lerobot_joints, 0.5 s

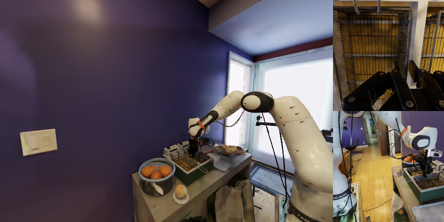R joints -7 24 -1 -112 -1 136 3, 615 -83 123, 0 -1 -100, 17 99 -1, 23. Camera 135 714 637, 70 -70 -12, -71 -71 -1
{"j1.pos": -6.8, "j2.pos": 23.8, "j3.pos": -1.0, "j4.pos": -111.5, "j5.pos": -0.6, "j6.pos": 136.1, "j7.pos": 3.1, "grip.pos": 26}

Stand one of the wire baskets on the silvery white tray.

{"j1.pos": -7.0, "j2.pos": 23.9, "j3.pos": -0.7, "j4.pos": -111.3, "j5.pos": -0.4, "j6.pos": 136.1, "j7.pos": 3.0, "grip.pos": 27}
